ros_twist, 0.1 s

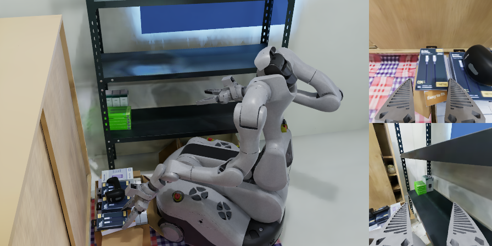R 360 -262 633, 94 -2 -34, -2 -100 0, 119. L 530 366 259, 53 31 -79, 50 -86 0, 101. Camera -219 1467 1710, 30 -77 -56, -93 -37 0

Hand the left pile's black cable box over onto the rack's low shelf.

right_twist: {linear: {x: 0.000, y: 0.000, z: 0.000}, angular: {x: 0.00, y: 0.00, z: 0.00}}
right_gripper: {position: 0.119}
left_twist: {linear: {x: 0.001, y: -0.013, z: 0.001}, angular: {x: -0.01, y: 0.00, z: -0.08}}
left_gripper: {position: 0.062}
